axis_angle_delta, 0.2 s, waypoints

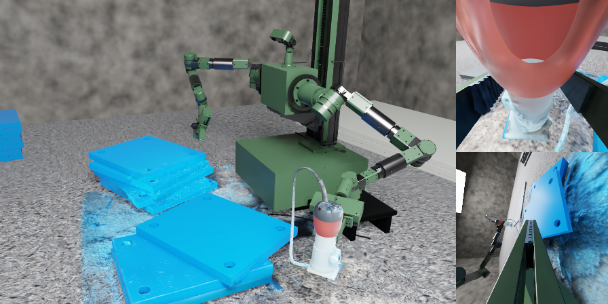R 436 -21 368, 28 88 -37, 24 -44 -86, 0. L 311 864 330, 72 65 -27, 67 -74 1, 64. Camera 938 1742 965, -32 -88 -34, -94 34 0

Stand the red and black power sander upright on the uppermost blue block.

right position: 0.0 0.0 0.0
left position: 0.4 -1.4 -0.6; rotation: 0.01 0.76 -0.65 1.3; gripper: 2.3
